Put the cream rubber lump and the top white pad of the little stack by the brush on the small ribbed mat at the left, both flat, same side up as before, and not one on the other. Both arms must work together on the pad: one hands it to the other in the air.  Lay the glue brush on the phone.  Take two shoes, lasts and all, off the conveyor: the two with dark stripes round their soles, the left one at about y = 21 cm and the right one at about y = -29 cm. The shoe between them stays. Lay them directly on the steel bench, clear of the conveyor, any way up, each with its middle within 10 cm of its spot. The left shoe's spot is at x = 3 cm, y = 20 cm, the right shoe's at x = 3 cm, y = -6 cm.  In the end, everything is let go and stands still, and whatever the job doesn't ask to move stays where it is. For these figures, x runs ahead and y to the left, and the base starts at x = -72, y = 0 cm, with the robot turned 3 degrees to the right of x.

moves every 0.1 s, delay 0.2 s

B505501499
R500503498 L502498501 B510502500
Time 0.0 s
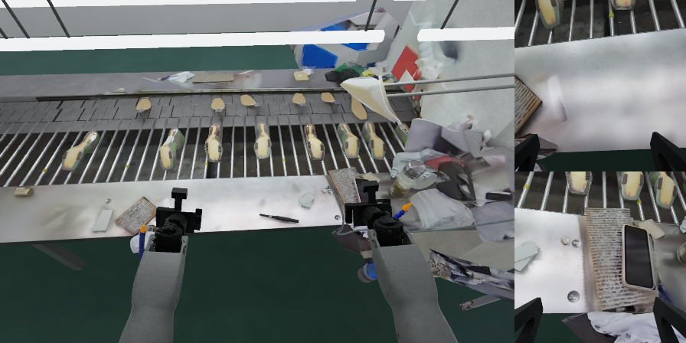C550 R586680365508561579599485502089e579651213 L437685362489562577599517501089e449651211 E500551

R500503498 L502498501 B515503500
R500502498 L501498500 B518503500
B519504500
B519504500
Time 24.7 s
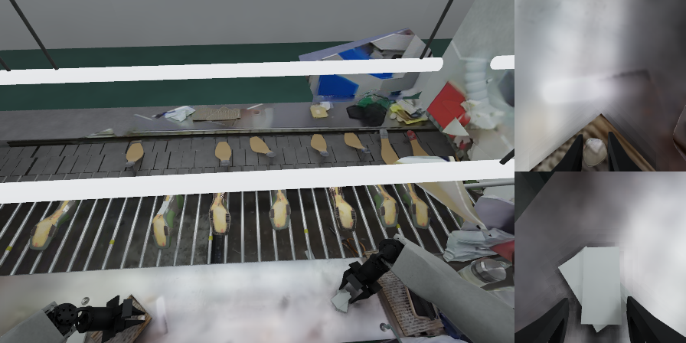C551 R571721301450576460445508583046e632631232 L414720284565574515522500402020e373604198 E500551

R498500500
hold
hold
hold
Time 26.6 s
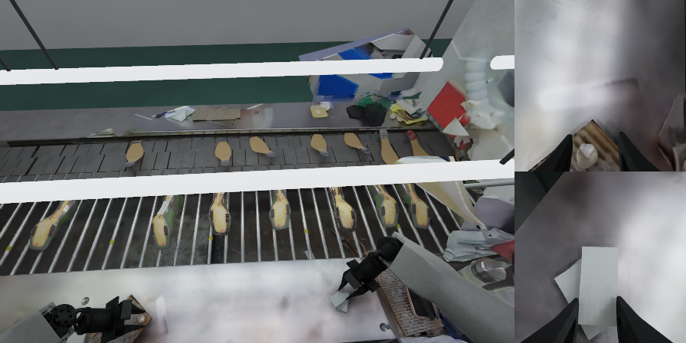C551 R568717301449576460444506583030e633630232 L416714283566574514522499402036e370599198 E500551

R476468496500503500490 L549478503500500495506
R457477496500506500490 L567484504501500493506
R439488493500508500490 L572489505501500492507
R428494491500507501490 L573488506502500491500
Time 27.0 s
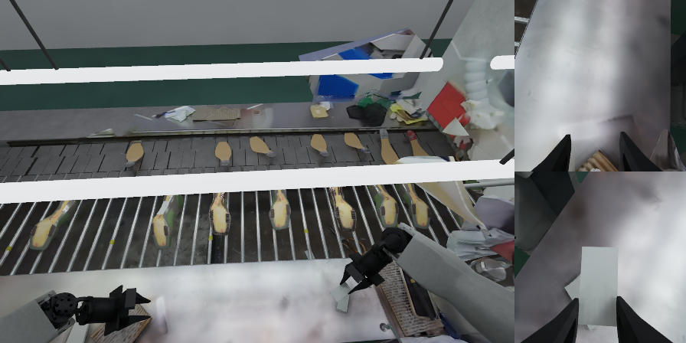C551 R564703302449577462448507585030e637627231 L427701287568572515522500402040e366592199 E500551

R424496489499507501490 L570485511503499492506
R426496491499508501490 L569484511502499492500
R427494494500508501490 L562486509502500493505
R428494494500508501490 L556488509502500494500e525533498
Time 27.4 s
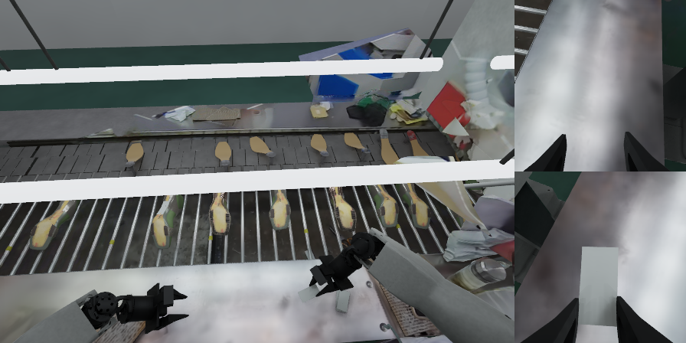C551 R538701300445578469458507590030e628634230 L454698288575564517522499402047e373604197 E500551

R427494493500508502490 L537492507501499496500e519524497
R427493493499508502490 L525494504500499497500
R434494493499507501490 L511496502
R441494495500506501490 L503497502
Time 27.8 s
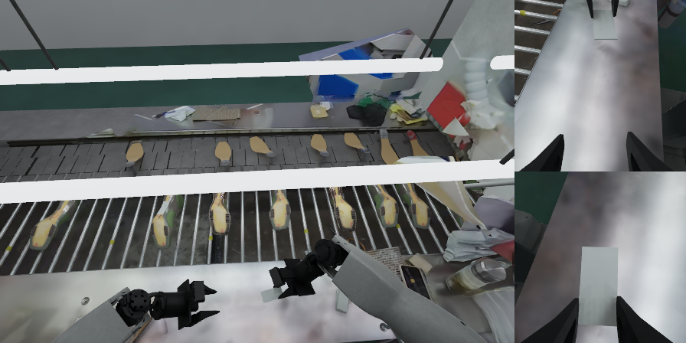C551 R511700298442577476469506595030e614642229 L474695290579558518522499403050e381615196 E500551

R460496497500505501490 L499499502
R475497498499503501490 L499499502
R492501498e496501503 L499499502
R500503500
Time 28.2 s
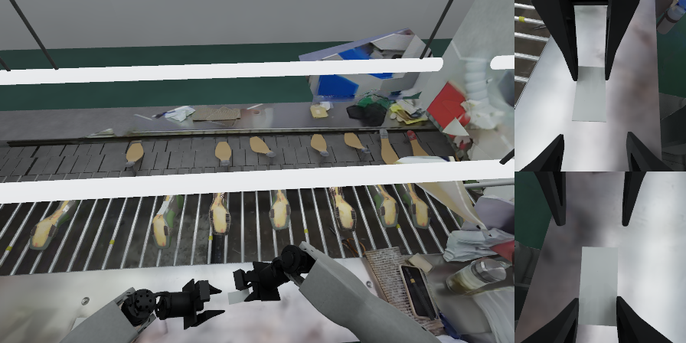C551 R490697295438576480475505597030e600647229 L476694291580557518523499403050e382616196 E500551

R503502500
R503501501
R503500501
R502501500
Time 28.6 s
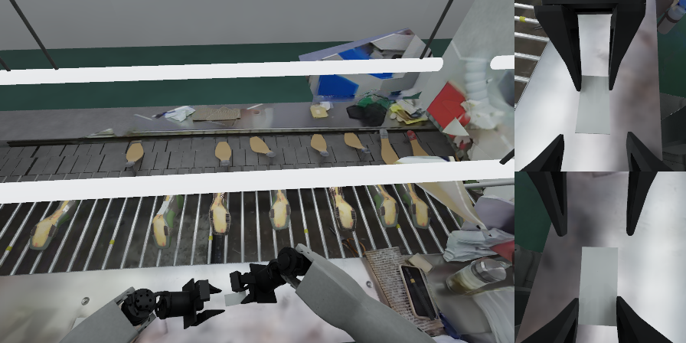C551 R488698294438576480476506597030e599648229 L476694291580557518523499403050e382616196 E500551

hold
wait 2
L504503501500501499500
L508506502
L513508505501502500500
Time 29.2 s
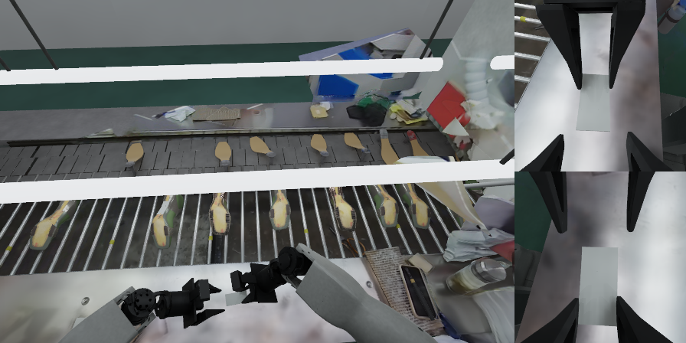C551 R489698294438576480477506597030e599647229 L476694291580558518523499403050e382617197 E500551

L516511503500503500500
L517510502
L513508505501501499500
L507505502
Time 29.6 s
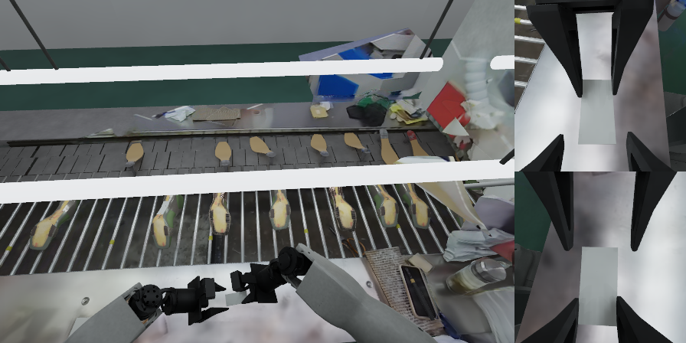C551 R489698294438576480477507597030e599647229 L479696293580558516519500402050e385620199 E500551

L504503499
L502502498500501500470
L501502498499501500470
L500502499500500500482
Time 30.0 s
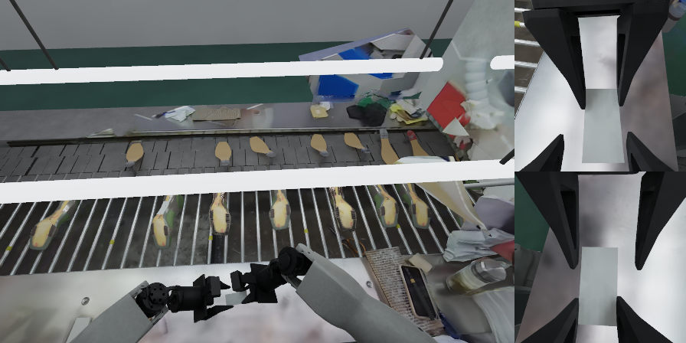C551 R489698294438576480477506597030e599647229 L482698294580557516519501402044e387622200 E500551

L500501501500499500491
L500501500500500500491
L500501500500500500491
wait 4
R500499500500500500521
R500499500500500500521
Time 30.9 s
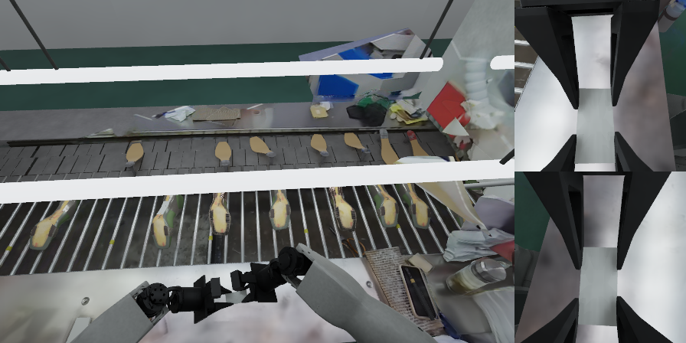C551 R489698295438576481477506597030e599647229 L482698293581557515518500402030e387622200 E500551

R500500501501500500515
R500500502 L501498499
L501498499
hold
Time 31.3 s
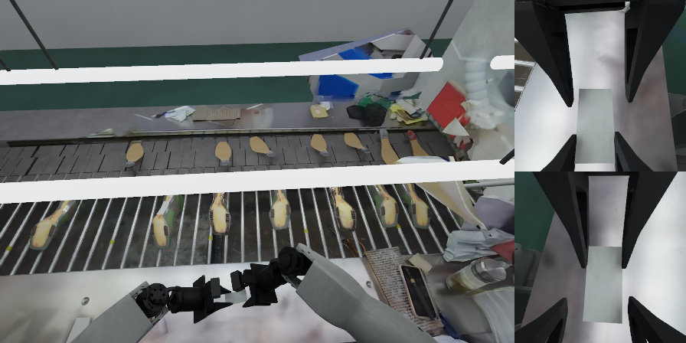C551 R489698294439576480477507597048e599647229 L481698294580558515518500402030e387622200 E500551

hold
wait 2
R506498501 L494501499
R512497502 L488501498
R529494508500502499500 L473503495
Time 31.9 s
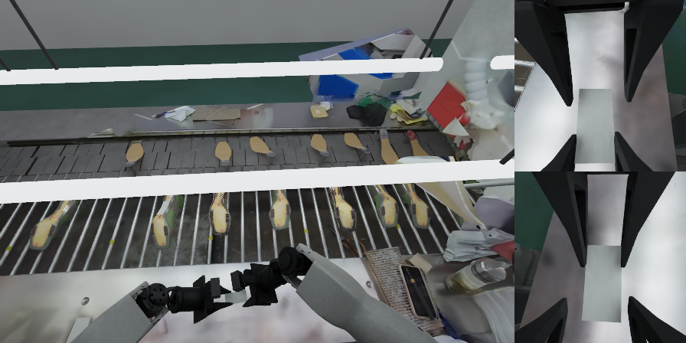C551 R489698294439576480477507597048e600647229 L481698294580558515518500402030e387622200 E500551

R542492513500504499500 L458505493
R555495527500511499505 L439508491
R559501534499517498505 L432509489
R554507539499523498508 L430509487
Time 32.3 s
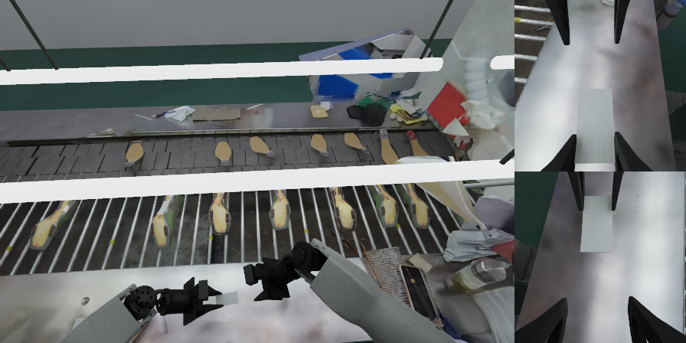C551 R500695300438577484481505598049e606645228 L472698292582556515518501402030e383617199 E500551

R549510541499526498506 L430510487
R547512542499528498508 L431509487
R544511541498527499505 L431509488
R542510542499527500508 L431510488
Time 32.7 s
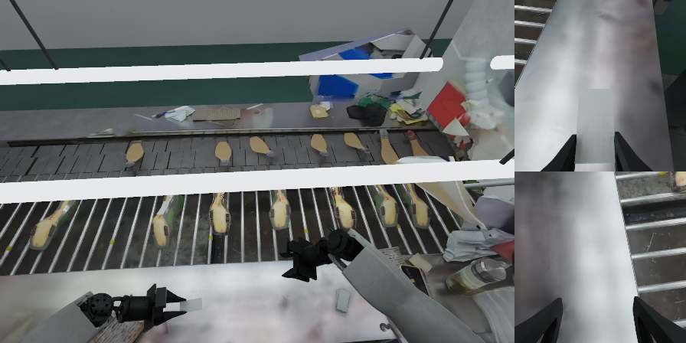C551 R522696318438578505514504599057e612644224 L446701288581556515518501402030e374606197 E500551

R542510544499527499506 L431511488499499503490
R543510544499528499508 L432515488498498505490
R541510544499527500505 L434519488498498507490e498495497
R541509545499527500508 L443520491498497508490e501500497
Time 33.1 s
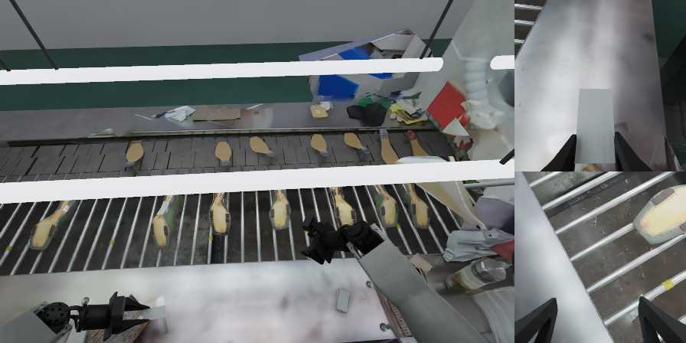C551 R541699338447580529551503586066e608646221 L420705283580558515518500402030e370599196 E500551

R540510545499527500506 L452520492498497508490
R539508546499528500508 L471517491498498506490
R539504550500528500506 L483511494499499504490
R538505550500527501508 L493505498
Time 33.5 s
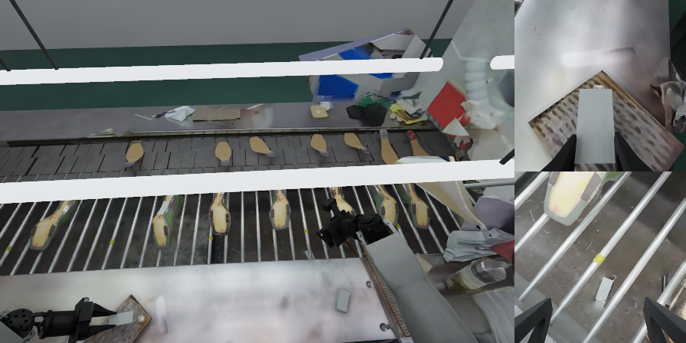C551 R561704355464581546580502560074e596649224 L397711280572567516522500402030e369597196 E500551

R538506549500527501506 L498502500
R532506543500524501507
R525504539500521501500
R513502528500513501500
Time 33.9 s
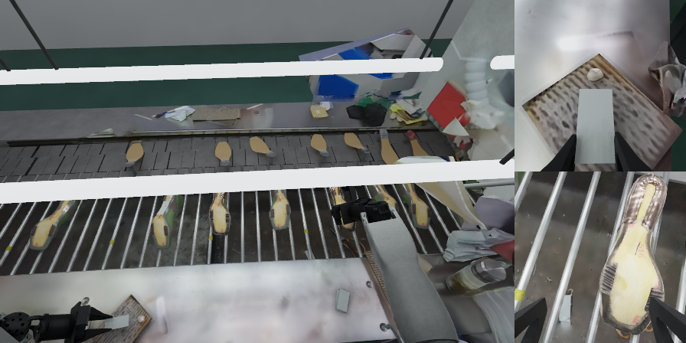C551 R580707375487581557597499525083e582650236 L394713279571569516522500402030e369597196 E500551

R506501519500508502500
R501500509501504502500
R501501502
R499503498
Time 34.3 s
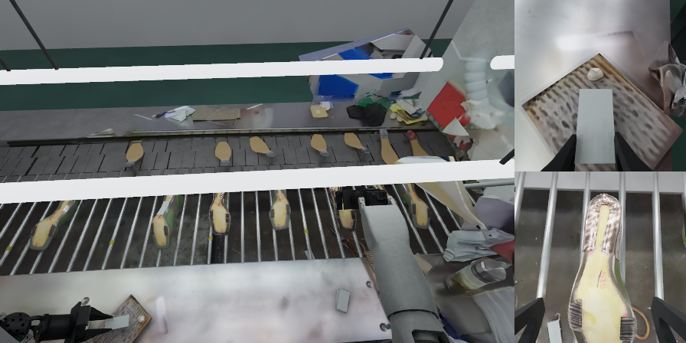C551 R586706386496581559600499507086e574647247 L394713279571569516522500403030e369597196 E500551

R497504498
R497502499
R497502499
hold
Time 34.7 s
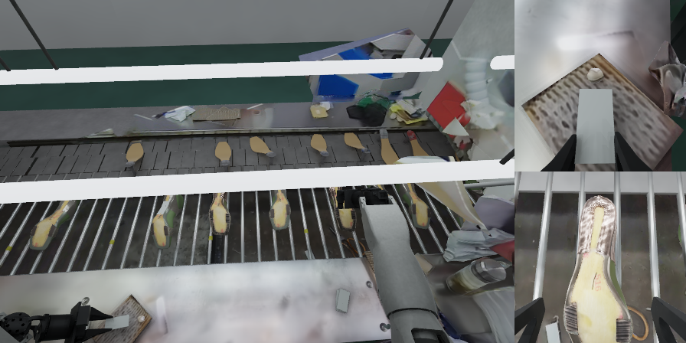C551 R587706386497581559600499506086e573647247 L394713279571569516522500403030e369597196 E500551

hold
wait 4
L500503500
L500506500
L500508500
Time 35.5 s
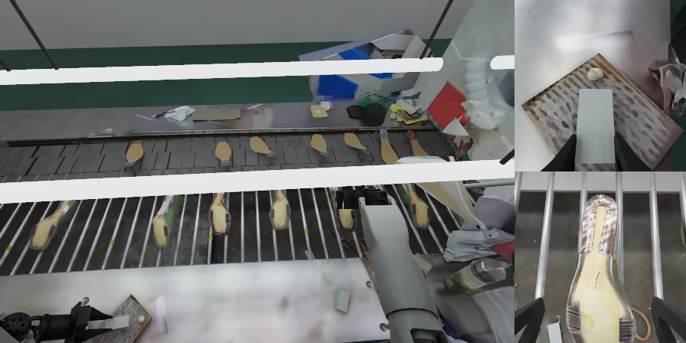C551 R586707386496581559600500506086e573647247 L394713279571569516522500403030e369598196 E500551

L501509500
L501509500
L501510500
L501509500
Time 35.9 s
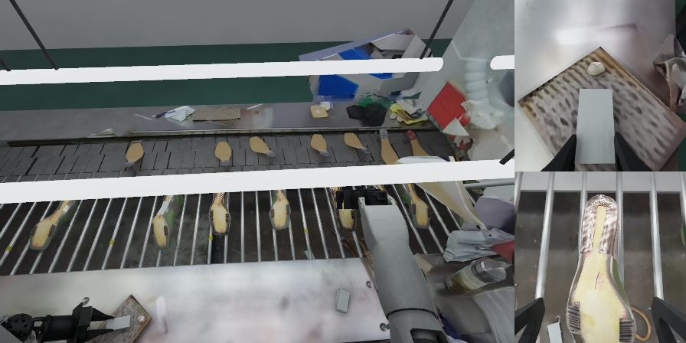C551 R586707386496581559600500506086e573647247 L394716279571569517523500403030e371600197 E500551

L501508500
L501504500
hold
L501500500500500500519
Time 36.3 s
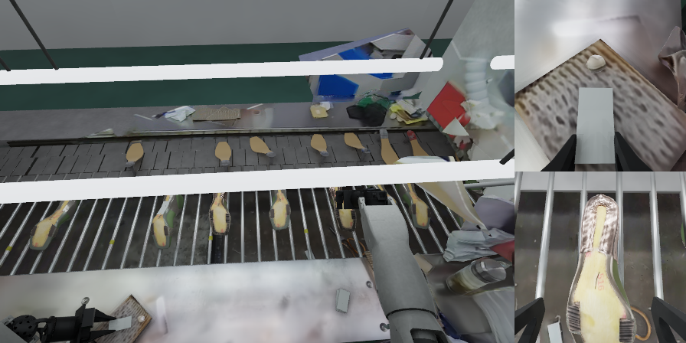C551 R586707386496581559600500506086e573647247 L394720279571569517523500403030e373604197 E500551

L501500500500500500519
L501500500500500500514
hold
hold
